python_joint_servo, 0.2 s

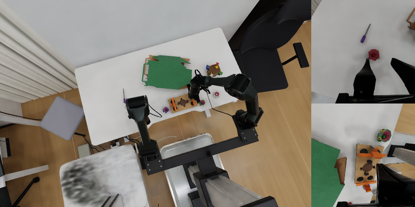R joints 39 126 -69 13 46 111, 237 -72 98, -22 1 -98, -97 -14 21, 0. L joints -6 128 -19 -17 -54 -7, 288 321 77, 56 16 -81, 26 -97 -1, 59. Camera 42 257 1255, 20 -6 -98, -29 -96 0
right.servo_j([0.676, 2.196, -1.204, 0.230, 0.797, 1.939])
right.gripper.move(0.000)
left.servo_j([-0.102, 2.232, -0.335, -0.295, -0.943, -0.116])
left.gripper.move(0.059)

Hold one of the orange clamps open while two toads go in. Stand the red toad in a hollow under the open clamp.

right.servo_j([0.676, 2.233, -1.211, 0.238, 0.767, 1.927])
left.servo_j([-0.053, 2.332, -0.427, -0.262, -0.953, -0.108])
left.gripper.move(0.058)
